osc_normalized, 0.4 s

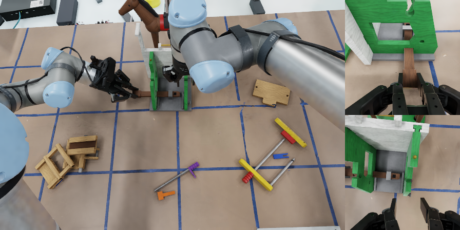R 565 -38 170, 9 1 -100, 6 -100 0, 45. L 609 160 39, -2 -71 -71, -100 3 0, 26. Camera 175 -20 791, 40 4 -91, -2 -100 -5

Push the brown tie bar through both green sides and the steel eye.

[0.000, 0.000, 0.000, 0.000, 0.000, 0.000, -0.03, 0.000, -0.028, 0.001, 0.000, 0.000, 0.000, 0.99]
